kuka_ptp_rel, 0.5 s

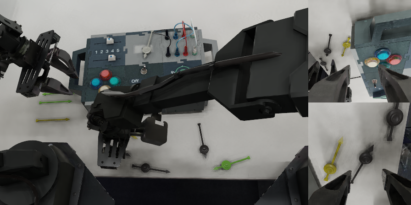R joints 76 34 7 1 44 169, 97 156 56, -1 9 -100, -100 5 1, 40. L joints 14 -9 51 -27 60 -52, 216 258 147, -6 -41 -91, 99 -14 0, 39. Camera -105 6 706, 44 9 -90, 3 -100 -8

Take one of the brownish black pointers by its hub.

R: PTP_REL {A1 -0.01, A2 0.06, A3 0.16, A4 0.00, A5 -0.20, A6 -0.04}
R: GRIP(40.5)
L: GRIP(40.2)
